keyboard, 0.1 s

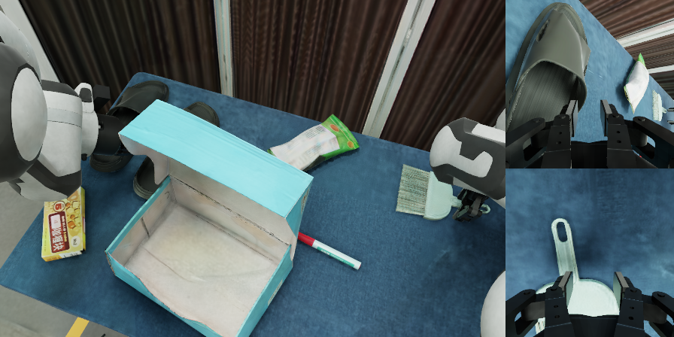R 422 814 429, -1 100 0, -42 -1 -91, 42. L -183 764 547, 75 60 29, 64 -76 -8, 25. Camera 859, 0 84 54, 100 0 0

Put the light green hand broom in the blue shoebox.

R> a2 r4 s3 e4 L> x1
